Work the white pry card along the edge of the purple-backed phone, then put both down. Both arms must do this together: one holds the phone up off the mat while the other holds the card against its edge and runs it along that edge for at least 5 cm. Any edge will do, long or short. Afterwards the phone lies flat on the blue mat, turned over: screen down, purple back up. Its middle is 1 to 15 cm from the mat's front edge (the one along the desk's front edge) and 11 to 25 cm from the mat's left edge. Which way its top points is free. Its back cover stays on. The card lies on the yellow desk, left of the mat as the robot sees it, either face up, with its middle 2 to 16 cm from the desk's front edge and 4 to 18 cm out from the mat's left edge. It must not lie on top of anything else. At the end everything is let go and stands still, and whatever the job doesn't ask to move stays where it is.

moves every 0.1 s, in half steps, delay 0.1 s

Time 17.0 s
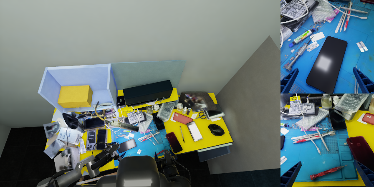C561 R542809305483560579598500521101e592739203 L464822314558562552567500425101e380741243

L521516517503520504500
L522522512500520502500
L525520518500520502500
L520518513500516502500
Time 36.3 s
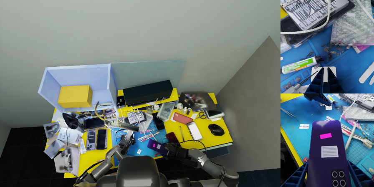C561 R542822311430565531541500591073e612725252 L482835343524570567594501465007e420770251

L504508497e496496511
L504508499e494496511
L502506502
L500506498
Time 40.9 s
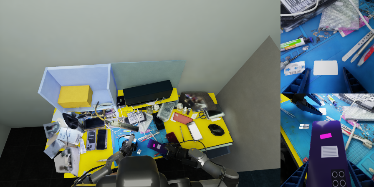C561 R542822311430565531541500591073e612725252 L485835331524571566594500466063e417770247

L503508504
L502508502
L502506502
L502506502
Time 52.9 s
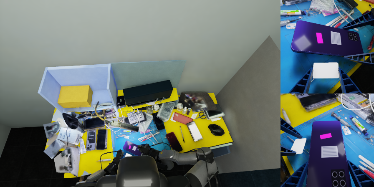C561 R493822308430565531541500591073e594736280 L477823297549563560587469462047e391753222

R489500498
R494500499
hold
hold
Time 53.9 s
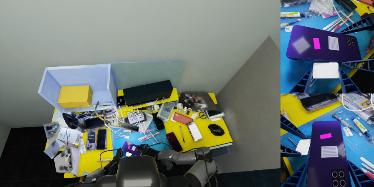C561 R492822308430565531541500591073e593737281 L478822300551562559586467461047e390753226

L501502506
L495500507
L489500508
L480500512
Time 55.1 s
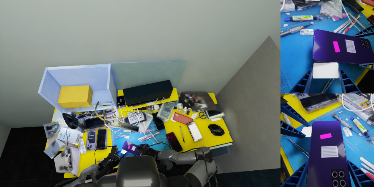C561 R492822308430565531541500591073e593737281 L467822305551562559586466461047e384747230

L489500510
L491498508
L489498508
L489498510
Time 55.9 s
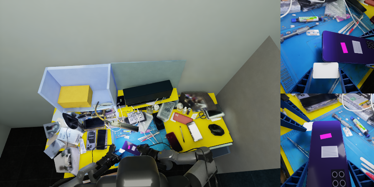C561 R492822308430565531541500591073e593737281 L463822306551563559586466461047e382745231

L497498507
L499498504
L499498504
L497498505
L499498504
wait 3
R497500505 L491500493
R491502510 L483502485
R488500514 L482504477
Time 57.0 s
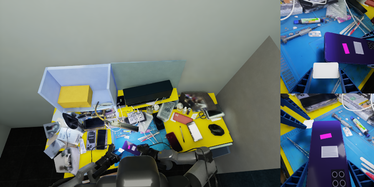C561 R491822308430565530541501591073e593737282 L461822307551562560586467461047e381744229

R491500522502492500490 L478508477498496502490
R492502526504486499490 L474510480499492506490
R493502530504484497490 L472512480497490507490
R492502528504484497490 L477510482497490505490
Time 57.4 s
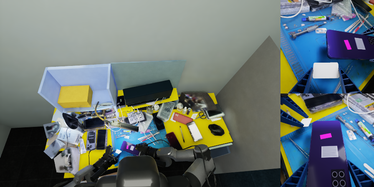C561 R489823309428564525533502594073e591736285 L456823305547563562588470463047e381742225

R494498527504488499490 L483508485497494505490
R496500525504490499490 L484508487497494505490
R494502525502486500490 L478508488499492506490
R492504528502484500490 L473512486497490507490
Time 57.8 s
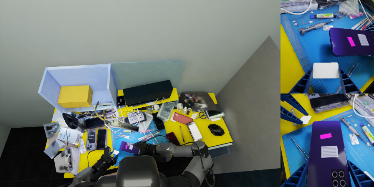C561 R487823311425564517523502597073e588733289 L452823304541565564591474468047e382742221

R493502532504486497490 L475512486497488505490
R496502525504490497490 L482508491499492504490
R494502525504490499490 L482510489497492505490
R494506523504486499490 L478510491497492505490
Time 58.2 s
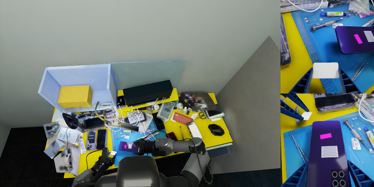C561 R485824314424564509513502599073e583732294 L446825303533567567594478474047e383742217

R492506528504484499490 L476512490499490504490
R491504530504484497490 L474512490499490506490
R494502525504490497490 L482514489497492505490
R494504523504490499490 L482512491497492505490
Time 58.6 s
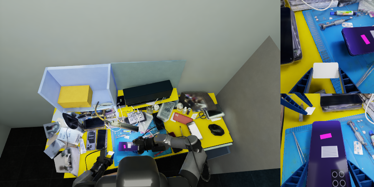C561 R483826316424565500501501600073e578732297 L441826303526568569596482480047e385743213

R495510521502486500490 L476514492497490505490
R494512525502484500490 L472516492497490507490
R492510528504486499490 L472516492497490507490
R494506525504492499490 L482514491499494504490
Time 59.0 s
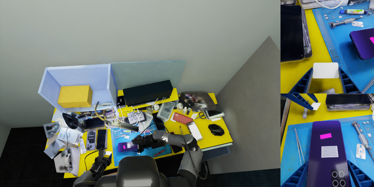C561 R482828317424565491489502599073e573733299 L436828303519569570598487486047e386744211

R495502521504490499490 L484514490499494504490
R497504517504488499490 L485516492497492505490
R497504519504490499490e482514499 L483518493497492505490
R499504516502490500490e484516499 L485516494499492504490
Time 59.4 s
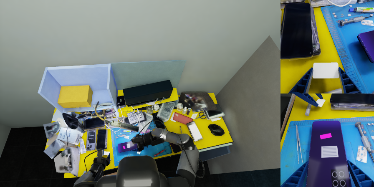C561 R482830318426565484480502598073e568735300 L432830303513570571599491491047e388745210

R497504517502494502490 L487514492498492502490
R498504514502494502490 L488514492496494503490
R500502512 L490512491
R498504514 L497512492498496502490
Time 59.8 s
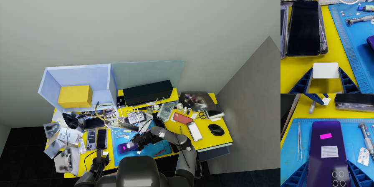C561 R482831318427565479474502596073e565738300 L429832303508570571600493496047e390747208

R498506512 L497514494499494504490
R500506512 L497516492497494505490
R500506512 L499514492496494503490
R500506512 L501512492498496502490
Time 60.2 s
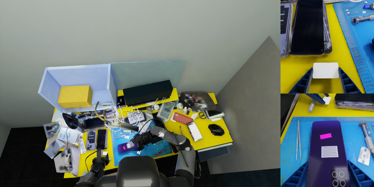C561 R482833318427565479473502596073e564739299 L427833303503570571600496500047e393749208

R498504512 L501512492498496502490
R498504512 L498514490498496502490
R498504512 L499514492498496502490
R500502512 L501512492
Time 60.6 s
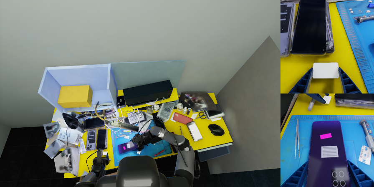C561 R482834319427565479473502596073e563740299 L427835304499570572600499503047e395751207

R500502512 L503510491
R498504512 L503512491
R498506512 L505512493
R500506512 L505512493
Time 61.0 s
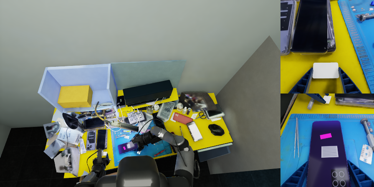C561 R482836319427565479473502596073e562741298 L426836303498570571600499504047e396752207

R500502512 L505508495
R498502512 L505510493
R498502512 L505510495
R500500512502502500515 L505508493498500498518
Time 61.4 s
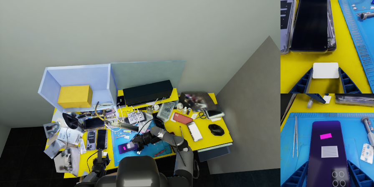C561 R482837319427565479473502596073e561742298 L426838303498570571600500504047e397752207

R500498512502502500515 L505504495498500498518
R500498512502502500512 L505504493498500498514
R500498512 L505504493e507502495
R500498514 L507504493
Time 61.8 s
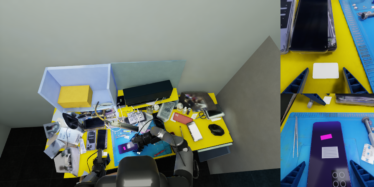C561 R481837319427565478473502596087e561743298 L426838303498570571600499503063e397752207

R500498512 L503504495
R501500506 L502502498
hold
hold
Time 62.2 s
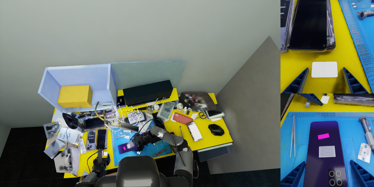C561 R482837320427565480474501597087e561742298 L427838303498571571600499504063e397753206

hold
hold
R500488500 L500490498
R502476500 L500478498
R504476501 L498476500
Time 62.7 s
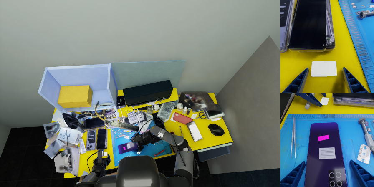C561 R481835320426565480474501597087e562741298 L427837303498571570600498504063e397752206

R508478501 L496474501
R508476501 L492472499
R511474502 L492468501
R508476501 L492472501
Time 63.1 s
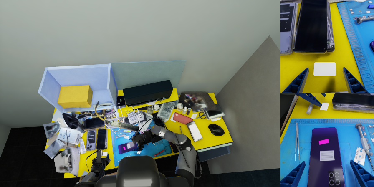C561 R482830320426564480474501597087e565737300 L426832302499571570600498504063e394749206

R512476500 L490472502
R514476502 L486472500
R512482502 L488478502
R508492501 L494488501
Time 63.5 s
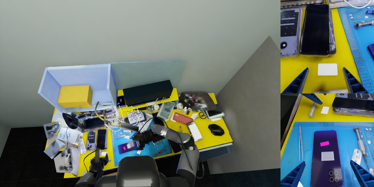C561 R483825320426564480474501597087e569733301 L425827302499571570600498504063e391746206

R506498499 L496496501
R504502499 L496498503
R504502501 L496498503
R504502499
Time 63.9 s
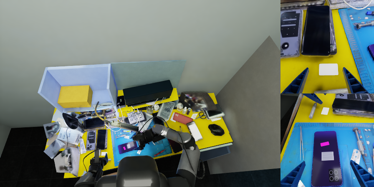C561 R483824320426564480474501597087e570732301 L424826302499571570600498504063e391745206

R504502499 L498498502
hold
hold
hold
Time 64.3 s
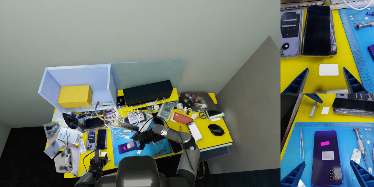C561 R484824320427565480474501597087e570732301 L424826302498571570600499504063e391745206

hold
hold
hold
hold
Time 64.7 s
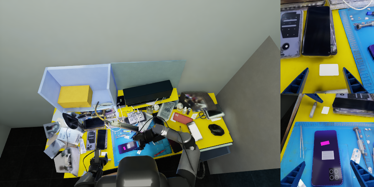C561 R484824320427565480474501597087e570732301 L424826302498571570600499504063e391745206

hold
hold
hold
hold
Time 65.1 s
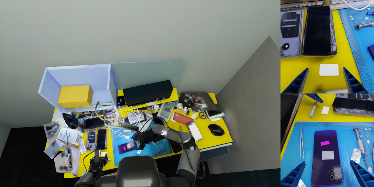C561 R484824320427565480474501597087e570732301 L424826302498571570600499504063e391745206

done
